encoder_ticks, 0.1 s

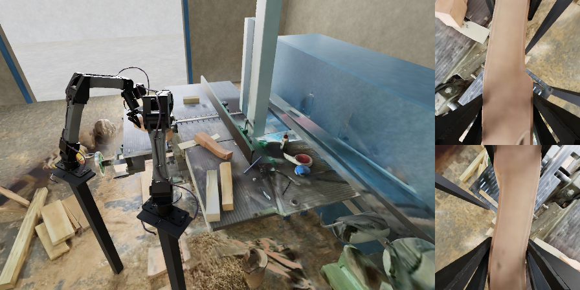R joints 33 118 100 -55 -22 -49, 355 15 141, 3 46 -89, 100 -7 -1, 49. L joints -10 117 98 -69 30 87, 377 143 138, -7 -49 -87, -99 12 1, 57. Camera -468 -782 832, 72 38 -58, 47 -88 0
2420,3396,3191,1421,1800,1486,49,1939,3384,3160,1258,2386,3036,57

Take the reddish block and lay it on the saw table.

2419,3394,3187,1424,1799,1484,82,1939,3384,3159,1258,2387,3036,16
